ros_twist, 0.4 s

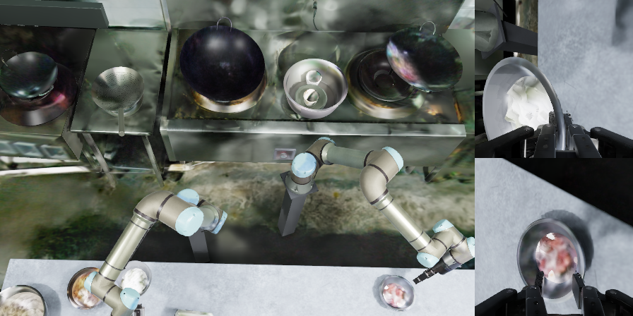R -681 -606 115, -10 58 -81, 15 -79 -59, 36. L -347 656 168, 54 -20 -82, -77 28 -58, 11. Camera -858 336 2160, 45 -15 -88, -32 -95 0

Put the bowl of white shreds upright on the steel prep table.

right_twist: {linear: {x: 0.000, y: 0.000, z: 0.000}, angular: {x: 0.00, y: 0.00, z: 0.00}}
right_gripper: {position: 0.036}
left_twist: {linear: {x: -0.005, y: 0.009, z: -0.089}, angular: {x: 0.00, y: 0.00, z: 0.00}}
left_gripper: {position: 0.000}
